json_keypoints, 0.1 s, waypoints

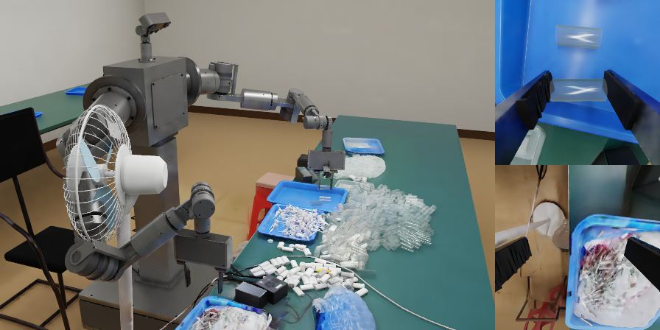R 407 -532 83, 0 -1 -100, 100 3 0, 96. L 583 408 56, 4 -13 -99, -96 -27 0, 49. Camera 936 -1617 900, -32 88 -34, 94 34 0
{"right": {"points": [407.3, -530.8, 203.5, 348.9, -533.5, 83.7, 464.6, -530.4, 83.2]}, "left": {"points": [578.1, 423.6, 175.0, 549.6, 398.1, 56.2, 615.6, 416.9, 56.2]}}

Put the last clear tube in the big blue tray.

{"left": {"points": [577.2, 424.3, 149.9, 555.1, 399.6, 31.1, 610.4, 415.2, 31.4]}}
